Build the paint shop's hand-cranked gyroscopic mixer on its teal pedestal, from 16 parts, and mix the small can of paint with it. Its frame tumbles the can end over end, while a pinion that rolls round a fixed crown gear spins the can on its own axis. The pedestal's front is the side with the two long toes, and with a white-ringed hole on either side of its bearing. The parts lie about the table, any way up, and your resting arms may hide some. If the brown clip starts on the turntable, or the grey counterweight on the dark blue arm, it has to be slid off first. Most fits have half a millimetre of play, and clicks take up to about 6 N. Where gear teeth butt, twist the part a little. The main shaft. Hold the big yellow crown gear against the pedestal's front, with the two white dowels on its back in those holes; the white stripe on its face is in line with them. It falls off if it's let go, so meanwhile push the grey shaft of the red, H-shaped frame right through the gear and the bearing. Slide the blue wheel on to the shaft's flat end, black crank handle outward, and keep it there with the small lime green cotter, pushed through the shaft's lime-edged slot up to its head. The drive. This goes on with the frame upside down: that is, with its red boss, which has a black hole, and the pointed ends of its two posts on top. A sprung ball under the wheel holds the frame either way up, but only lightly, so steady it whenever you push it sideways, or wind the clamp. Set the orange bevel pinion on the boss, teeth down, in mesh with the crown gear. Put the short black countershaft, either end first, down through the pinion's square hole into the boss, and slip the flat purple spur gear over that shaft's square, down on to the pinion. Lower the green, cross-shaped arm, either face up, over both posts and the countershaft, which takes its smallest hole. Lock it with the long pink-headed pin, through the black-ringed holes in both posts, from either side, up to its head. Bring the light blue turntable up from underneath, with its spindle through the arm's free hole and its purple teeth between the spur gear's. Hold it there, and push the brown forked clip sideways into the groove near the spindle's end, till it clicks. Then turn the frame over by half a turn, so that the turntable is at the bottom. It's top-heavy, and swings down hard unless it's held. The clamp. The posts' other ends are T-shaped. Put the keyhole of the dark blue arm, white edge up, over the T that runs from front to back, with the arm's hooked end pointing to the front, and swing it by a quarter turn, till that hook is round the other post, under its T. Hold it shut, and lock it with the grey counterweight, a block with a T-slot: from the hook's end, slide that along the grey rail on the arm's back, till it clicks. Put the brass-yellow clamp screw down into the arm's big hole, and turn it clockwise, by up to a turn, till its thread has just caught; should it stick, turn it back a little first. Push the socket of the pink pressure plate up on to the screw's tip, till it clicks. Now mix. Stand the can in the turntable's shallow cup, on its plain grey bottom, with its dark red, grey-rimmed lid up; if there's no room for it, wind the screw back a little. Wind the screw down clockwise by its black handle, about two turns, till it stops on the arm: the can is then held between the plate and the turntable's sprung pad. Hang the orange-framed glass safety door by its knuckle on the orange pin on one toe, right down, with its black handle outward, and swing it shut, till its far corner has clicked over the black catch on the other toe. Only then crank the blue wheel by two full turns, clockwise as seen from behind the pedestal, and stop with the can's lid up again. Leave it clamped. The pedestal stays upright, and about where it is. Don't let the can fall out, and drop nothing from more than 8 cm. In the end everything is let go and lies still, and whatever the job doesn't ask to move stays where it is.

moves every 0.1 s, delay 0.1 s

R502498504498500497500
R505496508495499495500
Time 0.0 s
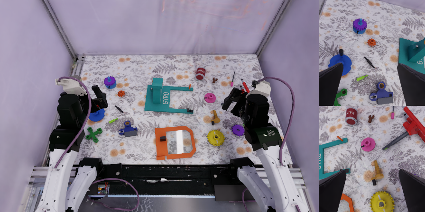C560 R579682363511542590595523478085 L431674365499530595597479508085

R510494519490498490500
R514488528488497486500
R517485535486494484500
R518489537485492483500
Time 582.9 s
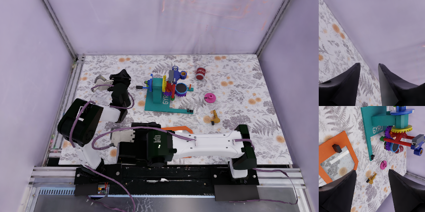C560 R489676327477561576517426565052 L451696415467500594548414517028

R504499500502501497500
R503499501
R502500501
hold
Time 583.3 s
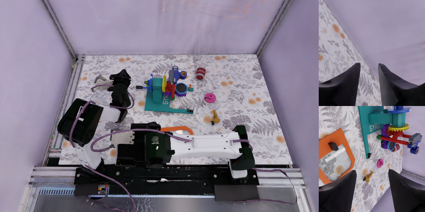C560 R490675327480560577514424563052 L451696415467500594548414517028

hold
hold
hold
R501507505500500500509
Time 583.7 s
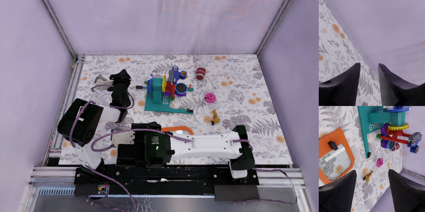C560 R490675327480560577515424563052 L451696415467500594548414517028

R502513510500501500509
R503521514499501500507
R503522515
R503516516
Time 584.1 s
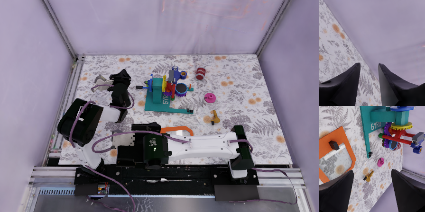C560 R491682329483561578512423563061 L451696416467500594548414517028

R501506511499499505500
R500502508499498506500
R500501507499498506500
R501504508499498504500
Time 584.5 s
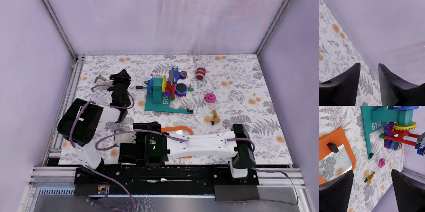C560 R491686332483560578514423562061 L451696416467500594548414517028

R502505508498499503500
R501503507498499503500
R502503506498498503500
R502504506498498503500
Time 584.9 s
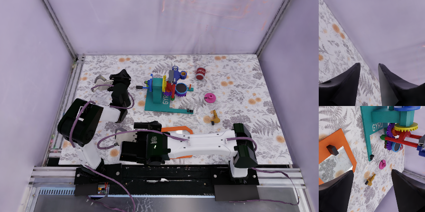C560 R491688333482559578514423562061 L451696416467500594548414517028

R503503505498498503500
R502500504498498503500
R502498503498498503500
R502497502497498503500
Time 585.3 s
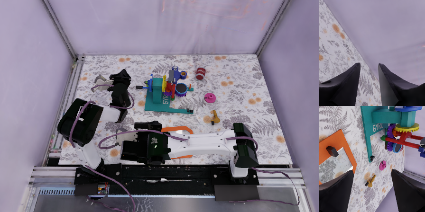C560 R491689334482559579514422562061 L451696416467500594548414517028

R503497502497499503500
R503497502497499502500
R503498501498499502500
hold
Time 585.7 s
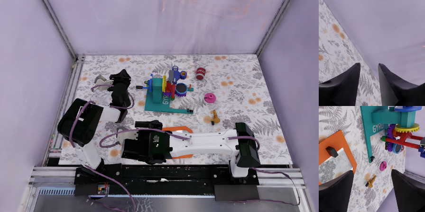C560 R492688335481560578516424563061 L451696416467500594548414517028

R500502499
R498503499
R498502500
hold
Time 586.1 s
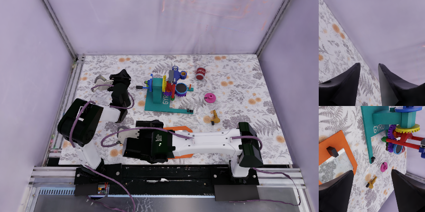C560 R492688335480560577515424563061 L451696416467500594548414517027

hold
R499501500500500500460
R500501500500500500460
R500501500500500500460
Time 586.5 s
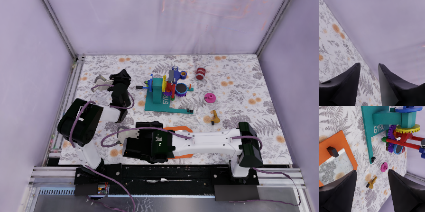C560 R492688335479560577515424564024 L451696416467500594548414517028

R500501500500500499476
R500501500500500499481
R500501500500500499494
hold
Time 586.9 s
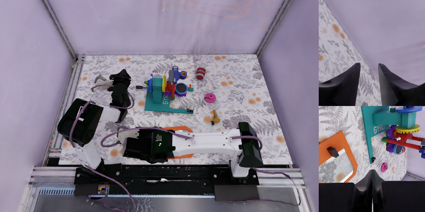C560 R491688335479560577516424564000 L451696416467500594548414517028

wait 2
R500489500
R501477500
R500467500
R501463500
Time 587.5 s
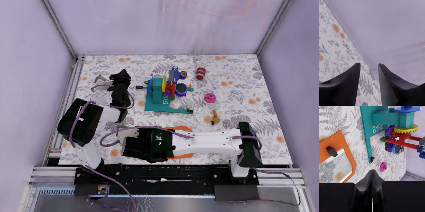C560 R491685335479560577516424563000 L451696416467500594548414517028

R503476500
R506490500500500496500
R506500499500500495500
R504502499500500496500
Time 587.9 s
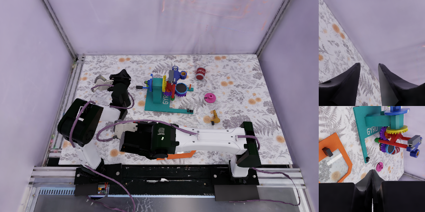C560 R491677335478560577517425563000 L451696416467500594548414517027

R502501500
hold
hold
hold
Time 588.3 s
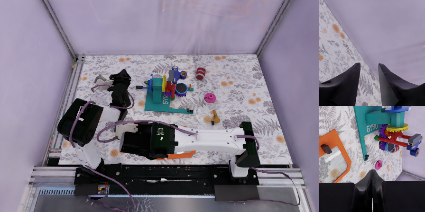C560 R492678335480561577515424564000 L451696416467500594548414517028

R499497500
R499498500
hold
hold
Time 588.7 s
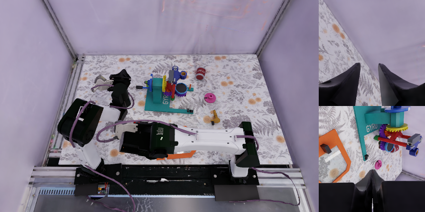C560 R492677335480561577515424563000 L451696416467500594548414517028

hold
R499494495500500500540
R498488490500499500540
R498484488500500500540
R499484487500500500519
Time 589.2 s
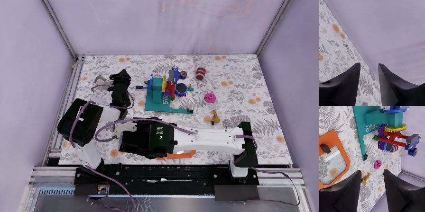C560 R491674334479561577515424564041 L451696416467500594548414517027

R502491490500500500514
R504497494501501499507
R505500497
R503500497
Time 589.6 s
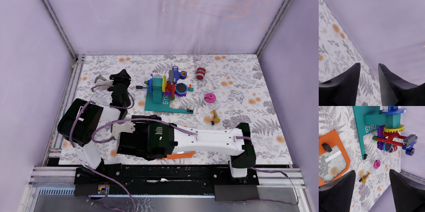C560 R490672332479561576514425564055 L451696416467500594548414517028

R502500497
R501499497
R500499498
hold
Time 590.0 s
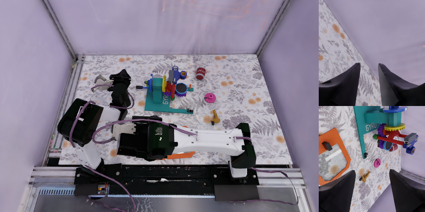C560 R491672331480561576515425564055 L451696416467500594548414517028

hold
hold
hold
hold
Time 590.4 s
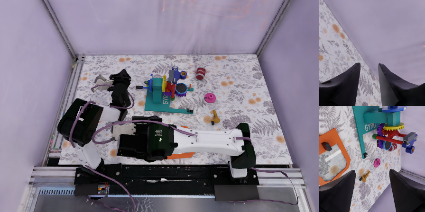C560 R491672332480560577515424563055 L451696416467500594548414517027

hold
R505503510497503500500
R510505521495507501500
R517509533492512501500
R522512540489515502500
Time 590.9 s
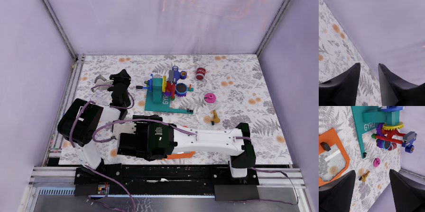C560 R492672334482560578517424563055 L451696416467500594548414517028

R522514538488515502500
R522515534486514503500
R522515531486513504500
R521514528486512504500
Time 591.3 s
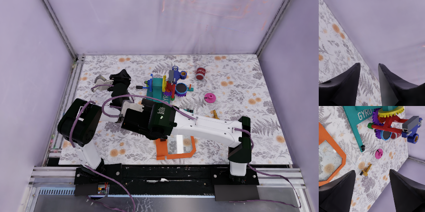C560 R500675349496567574531430564055 L451696416467500594548414517028

R524513529486513505500
R525513528486514506500
R523513525486513507500
R525513524486514508500
